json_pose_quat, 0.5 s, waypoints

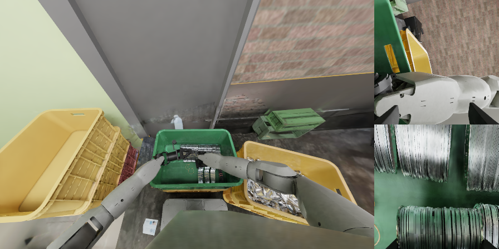R 432 -60 300, 1 0 -100, 16 -99 0, 49. L 436 43 610, 25 -97 5, -26 -1 97, 60. Base. Camera 160 62 1285, 60 0 -80, 0 -100 0
{"right": {"position": [0.432, -0.060, 0.300], "rotation": [0.002, 0.997, 0.081, 0.004], "gripper": 0.049}, "left": {"position": [0.436, 0.043, 0.610], "rotation": [0.703, 0.688, -0.002, 0.181], "gripper": 0.060}, "base": [0.000, 0.000, 0.000]}

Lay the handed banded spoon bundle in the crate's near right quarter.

{"right": {"position": [0.436, -0.060, 0.285], "rotation": [0.004, 0.996, 0.085, 0.006], "gripper": 0.008}}
